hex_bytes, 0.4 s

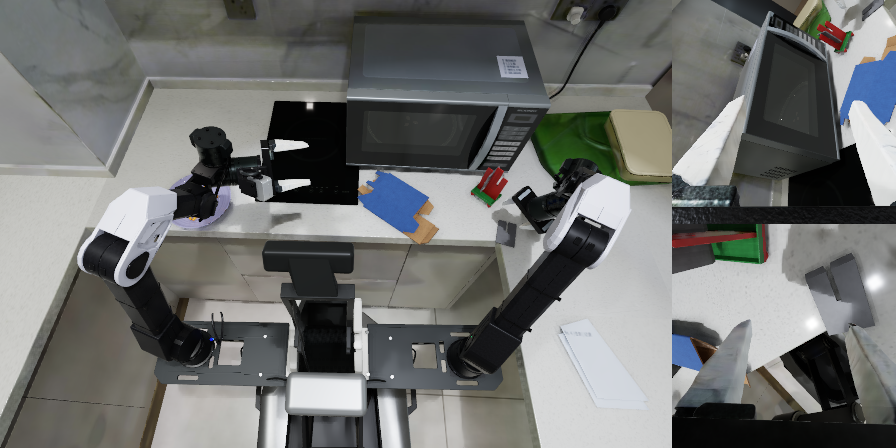R 453 801 476, -16 92 36, 59 38 -71, 71. L -85 595 480, 97 12 19, -1 88 -47, 77. Camera 888, -2 87 49, 100 2 0

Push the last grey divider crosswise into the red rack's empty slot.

7748AB84170C96A4D149D8008008008008008003C7
